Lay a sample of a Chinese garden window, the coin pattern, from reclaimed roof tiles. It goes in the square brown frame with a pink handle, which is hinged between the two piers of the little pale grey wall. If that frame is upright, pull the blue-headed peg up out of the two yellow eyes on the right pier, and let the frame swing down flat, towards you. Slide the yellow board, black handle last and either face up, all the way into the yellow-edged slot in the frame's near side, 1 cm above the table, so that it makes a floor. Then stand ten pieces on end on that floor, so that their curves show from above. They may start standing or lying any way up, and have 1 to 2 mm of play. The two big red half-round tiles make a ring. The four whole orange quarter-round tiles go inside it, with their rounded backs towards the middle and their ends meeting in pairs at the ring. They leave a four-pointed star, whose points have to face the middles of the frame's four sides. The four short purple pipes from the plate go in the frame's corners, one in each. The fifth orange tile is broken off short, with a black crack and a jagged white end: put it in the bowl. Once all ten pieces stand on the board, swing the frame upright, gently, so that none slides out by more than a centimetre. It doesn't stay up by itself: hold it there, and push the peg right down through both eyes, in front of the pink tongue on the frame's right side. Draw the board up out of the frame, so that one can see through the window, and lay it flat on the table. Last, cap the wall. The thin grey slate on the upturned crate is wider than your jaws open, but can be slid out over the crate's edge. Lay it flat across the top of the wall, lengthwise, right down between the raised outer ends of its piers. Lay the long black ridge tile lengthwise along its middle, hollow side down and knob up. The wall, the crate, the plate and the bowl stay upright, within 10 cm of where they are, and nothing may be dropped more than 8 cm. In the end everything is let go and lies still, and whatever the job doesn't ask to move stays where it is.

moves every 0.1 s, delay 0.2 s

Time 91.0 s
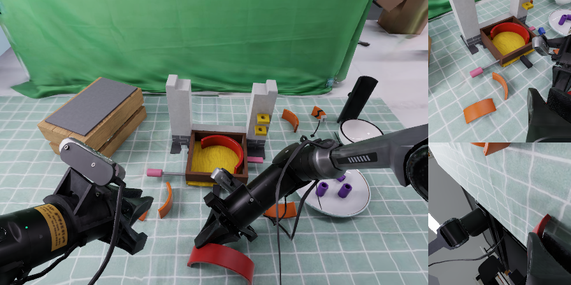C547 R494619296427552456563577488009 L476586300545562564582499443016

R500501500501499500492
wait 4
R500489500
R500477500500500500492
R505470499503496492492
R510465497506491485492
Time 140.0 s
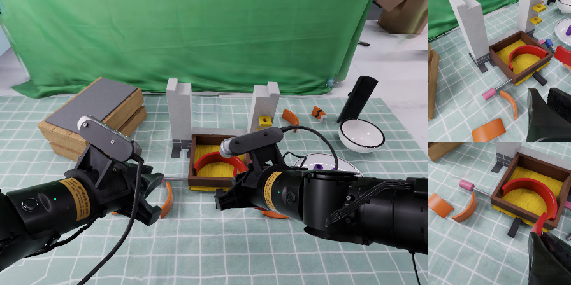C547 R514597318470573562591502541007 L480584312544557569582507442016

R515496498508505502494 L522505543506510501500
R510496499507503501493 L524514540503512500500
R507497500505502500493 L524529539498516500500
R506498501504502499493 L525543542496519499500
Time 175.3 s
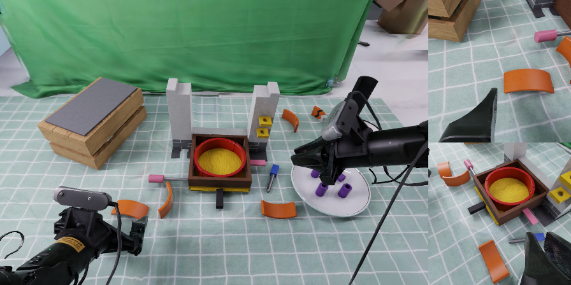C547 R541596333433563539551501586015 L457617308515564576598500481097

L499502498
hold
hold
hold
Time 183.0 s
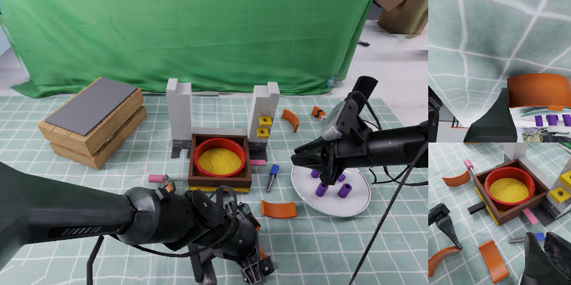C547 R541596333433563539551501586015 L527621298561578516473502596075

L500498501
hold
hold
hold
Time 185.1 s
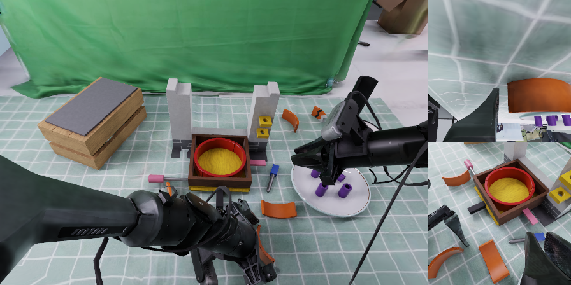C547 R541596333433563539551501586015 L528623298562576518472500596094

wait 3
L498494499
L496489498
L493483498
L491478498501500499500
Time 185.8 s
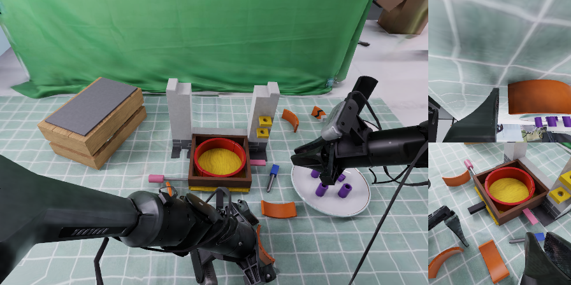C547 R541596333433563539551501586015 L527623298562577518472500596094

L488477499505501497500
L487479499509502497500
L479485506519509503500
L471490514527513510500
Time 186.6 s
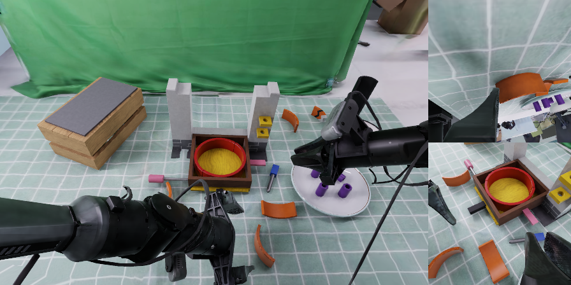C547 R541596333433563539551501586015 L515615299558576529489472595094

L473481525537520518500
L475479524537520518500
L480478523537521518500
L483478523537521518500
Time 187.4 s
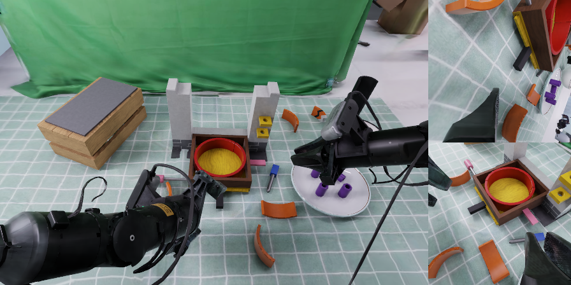C547 R541596333433563539551501586015 L500607310549567557549426545094

L507480512535525518500
L511483509534526518500
L515488504533527518500
L519492500532528518500
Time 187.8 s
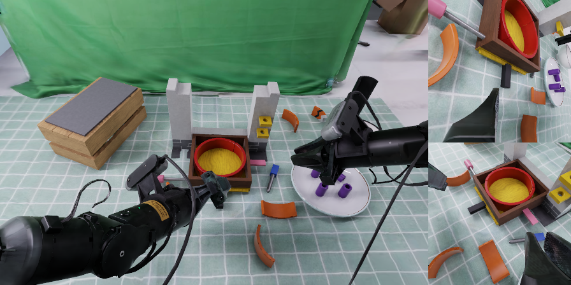C547 R541596333433563539551501586015 L500603314552556564571430503094

L523497495531530516500
L526500491530531515500
L529505485528533514500
L530509480527534513500
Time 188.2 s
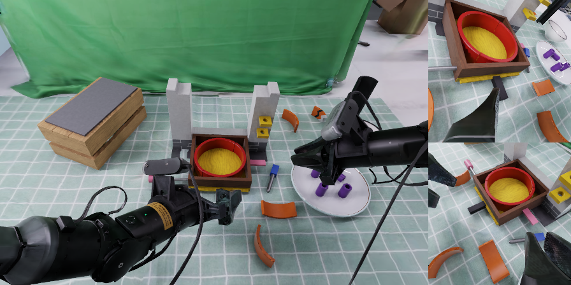C547 R541596333433563539551501586015 L505604313561548562578452460094

L529512474524535511500
L528514470522535509500
L525514467519533506500
L522513465517531504500
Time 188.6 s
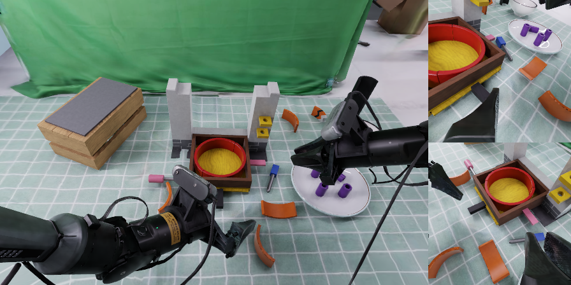C547 R541596333433563539551501586015 L513609307575546549562480424094

L517508470513526501500
L512505475509521499500
L508500484505513498500
L506496491503507498500
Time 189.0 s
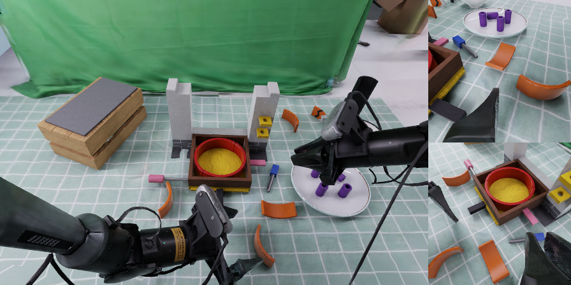C547 R541596333433563539551501586015 L519615298583546532538496407094

L504494496502503497500
L504494498501502497500
L503494498501502497500
L503494498501502497500
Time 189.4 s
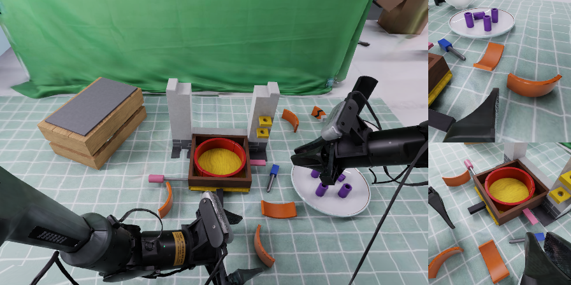C547 R541596333433563539551501586015 L520617295586545525529499404094

L503495498
L502497499
hold
hold
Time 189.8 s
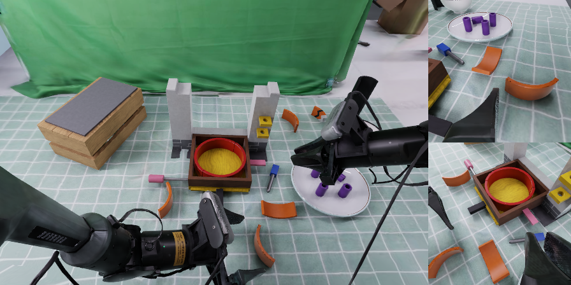C547 R541596333433563539551501586015 L520615294587543524527499404094

hold
hold
L508503502500501500500
L513505504500503500500
L515505505501503500500
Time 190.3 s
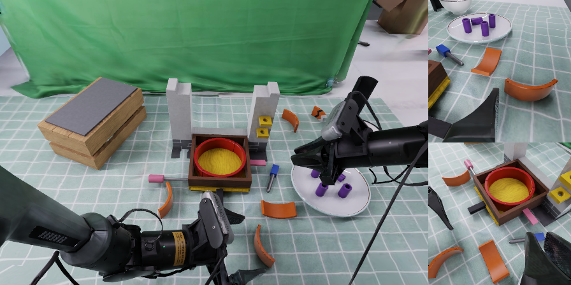C547 R541596333433563539551501586015 L520616294587543524527499404094

L514504504501503499500
L513504502
L512503501
L510501500
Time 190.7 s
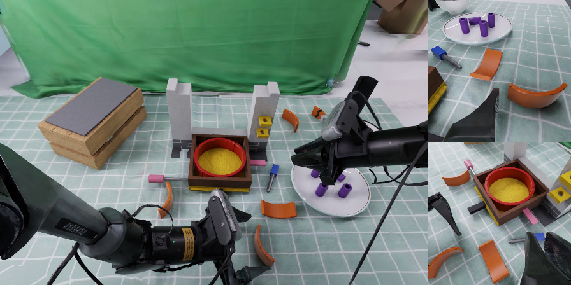C547 R541596333433563539551501586015 L524617296588543522525500403094

L509500501
L510500501
L510501502
L509501502
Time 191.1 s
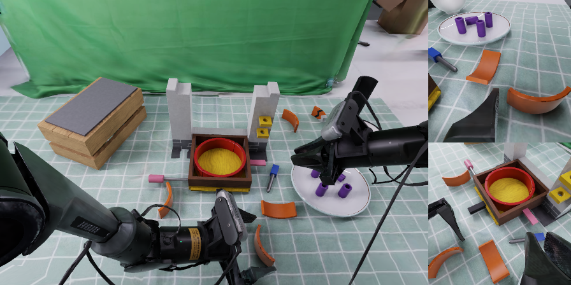C547 R541596333433563539551501586015 L526619296588543521523500403094

L506501502
L504500502
L503500502
L503499501
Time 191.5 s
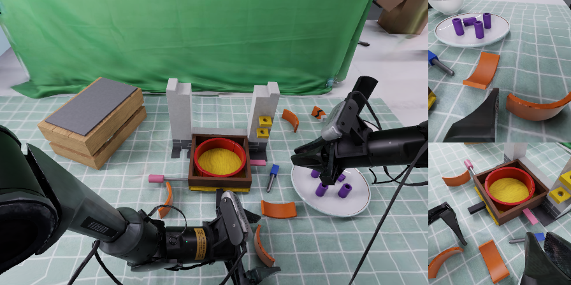C547 R541596333433563539551501586015 L529620296588542520523500403094

L503499501500499500460
L502499501500499500460
L501499502500499500460
L500500501500500501460
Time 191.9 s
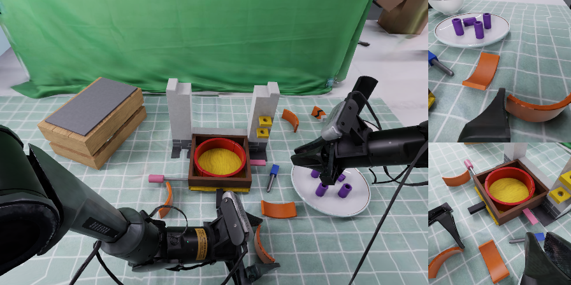C547 R541596333433563539551501586015 L529619297588542520523500403078

L500500501500500501460
L500500500500500501460
hold
hold
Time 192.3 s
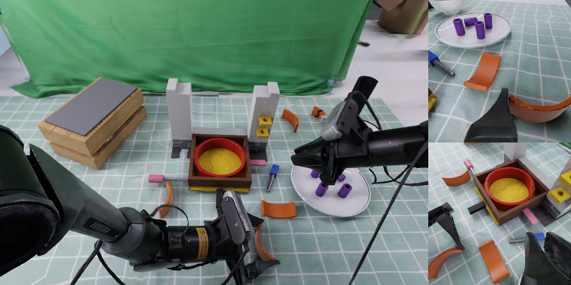C547 R541596333433563539551501586015 L529620297588542521523500403075

hold
hold
L500488500
L500476500
L495466514500495500490
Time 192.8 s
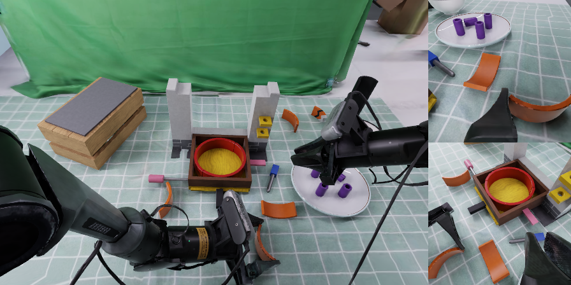C547 R541596333433563539551501586015 L529619297588543521523500403075

L490462528500491500490
L482461544500486500490
L476462554499481500490
L475468561499480500490
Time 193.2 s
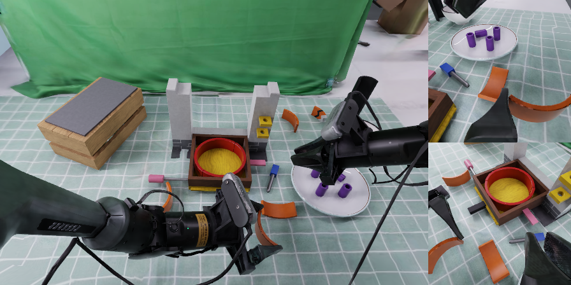C547 R541596333433563539551501586015 L528609302586543527529501404075

L476473566500479500490
L479484572500480500490
L482492576500480499490
L483501573499481499490
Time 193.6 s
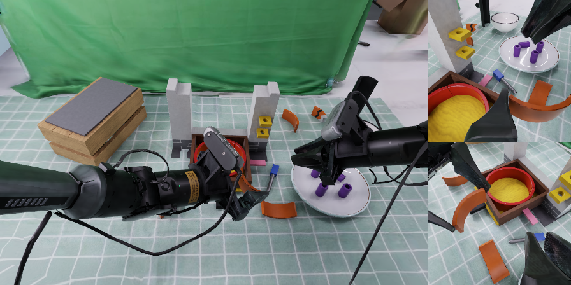C547 R541596333433563539551501586015 L521599319579543543547501412075

L483509569498482499490
L485513553498486499490
L488516541499490499490
L492519524500494500490
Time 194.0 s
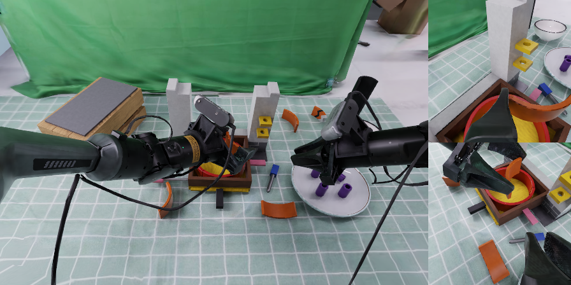C547 R541596333433563539551501586015 L516598343569543559565500424075

L494521514500497500490
L497513507
L499504505
L499499504
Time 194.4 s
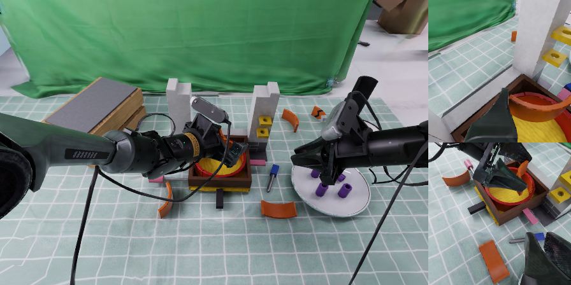C547 R541596333433563539551501586015 L513605352563545563571499430075

L499498504
L499498503
L499498503
L499499503
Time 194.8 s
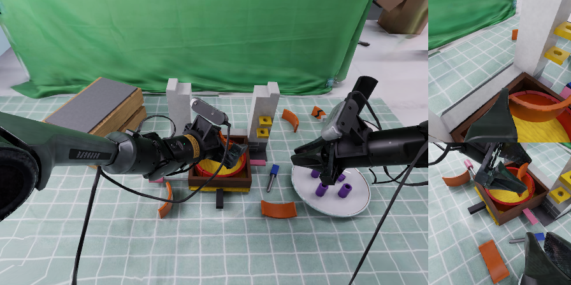C547 R541596333433563539551501586015 L513606352563545564571499430075

hold
hold
hold
hold
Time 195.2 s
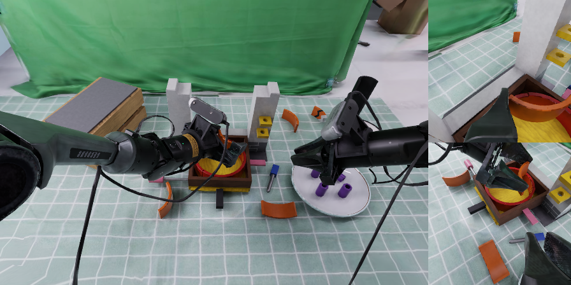C547 R541596333433563539551501586015 L513606353563543564572499430075

hold
L500501499500499500490
L500503498500497500490
L500506498
L500509497
L502509496
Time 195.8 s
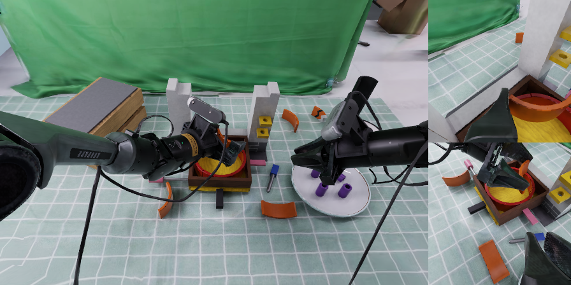C547 R541596333433563539551501586015 L512605354562543566573499432075

L503509497
L504509497
L504508497
L505507498500502500490
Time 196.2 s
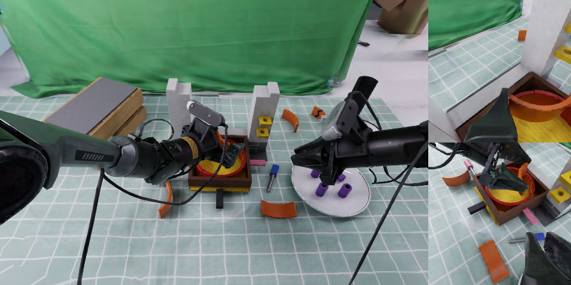C547 R541596333433563539551501586015 L512608354561543567574499433075

L506507499
L506505500
L507504501500503500490
L508503502500503500490
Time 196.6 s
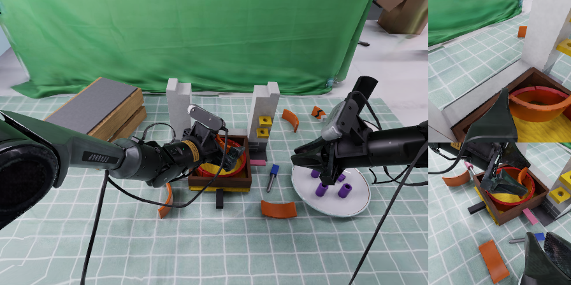C547 R541596333433563539551501586015 L512610354561543566574499433075

L507502501
L504503499
L502504498
L502502498
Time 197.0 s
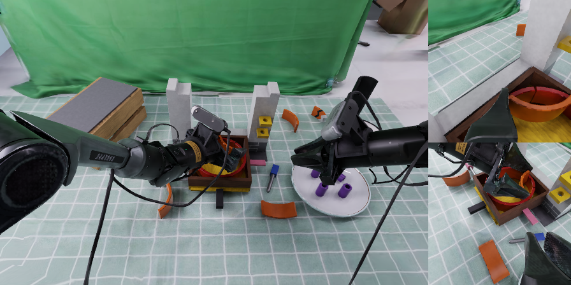C547 R541596333433563539551501586015 L513612355562544565573499431075

L501502498
L501501498
L501501498
L501501497
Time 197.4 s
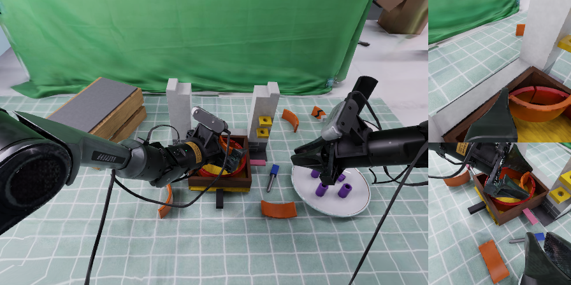C547 R541596333433563539551501586015 L514612355563543565572499431075

L501501498
L501501498
L500501498
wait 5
R493495493500494497500 L500500500500500500514
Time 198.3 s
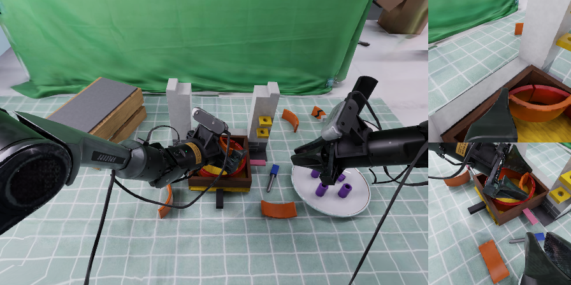C547 R541596333433563539551501586015 L514613355563543565572499430075

R486490485501488495500 L500500500500500500509
R479485473502479489500 L500488500500500500507
R475482464502472485500 L500477500
R479488463504468479506 L493466489
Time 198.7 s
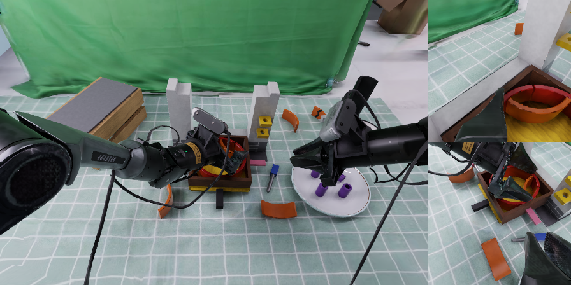C547 R539595330433565535545499589015 L514613355563543565572499431083

R485495465505468475506 L485459480
R491502473508468472505 L470458472499497503500
R495506480510469471500 L458461469498494504500
R496508489512470472500 L442469478498488508500
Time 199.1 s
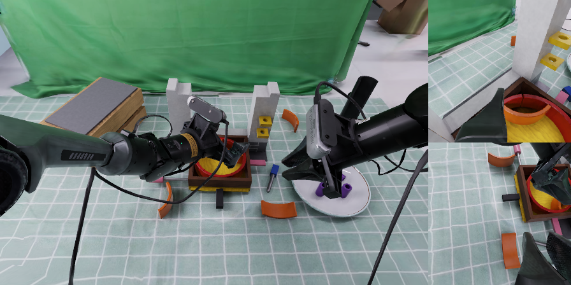C547 R532591319440579516510487599021 L512601350564542565571499430083

R496509494513470473500 L431476489497483510500
R494510501514470474500 L424484496495479512500
R492511505515469475500 L420488498493476512500
R488510508516468476505 L420492492491476511500
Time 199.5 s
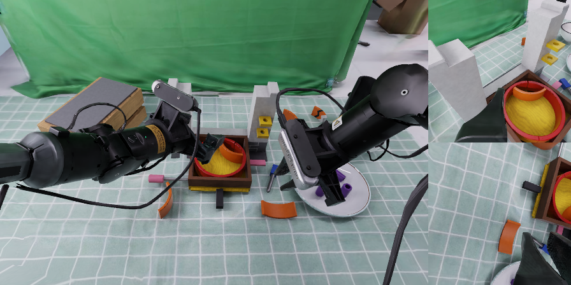C547 R530593314462592511470476592022 L495588343553546571579503439083

R485509511517467477505 L420494485489476510500
R479508514519467478500 L424498474487478509500
R475508516520466478500 L427500466485480508500
R467507520521466479500 L435503455482482505500
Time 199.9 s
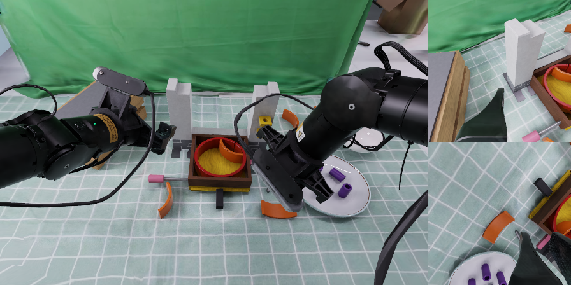C547 R526597315481597517434475570027 L469583340528556578592509461083

R462507522522467481500 L441505447480483504500
R452508522524467483500 L452508437479486501500
R445510521525466484500 L459510430478488499500
R435516517525466486500 L473511431479492498500
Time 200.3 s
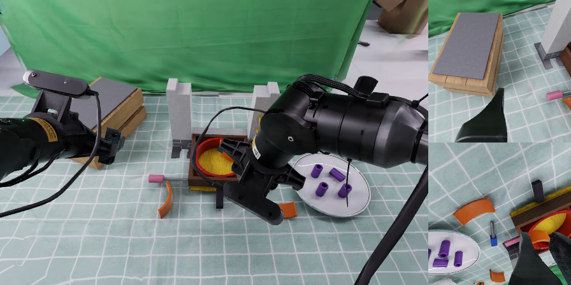C547 R517600319493594533408481535027 L448582327508569572598509480083

R428520514524467488500 L484511434481496496500
R430524507520471492500 L493509447485498496500
R435524502517474495500 L498508458488500496500
R450519498513480497500 L501506475492501498500
